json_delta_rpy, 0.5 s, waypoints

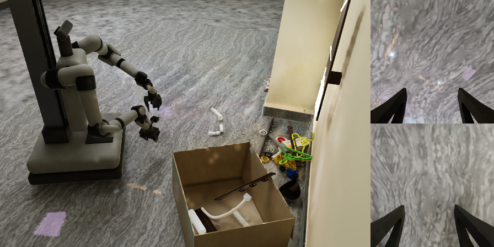R 411 9 118, 14 26 -95, 89 -46 0, 58. L 428 256 176, -1 -1 -100, -98 -20 1, 58. Base. Camera 456 -1554 1297, 8 82 -56, 100 -10 0

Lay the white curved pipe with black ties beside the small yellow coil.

{"right": {"position": {"x": 1.5, "y": -5.5, "z": -5.1}, "rotation": {"roll": -0.7, "pitch": -0.3, "yaw": -0.1}, "grip": 0.64}, "left": {"position": {"x": -1.1, "y": 2.2, "z": -3.1}, "rotation": {"roll": -0.4, "pitch": -0.2, "yaw": 0.1}}}
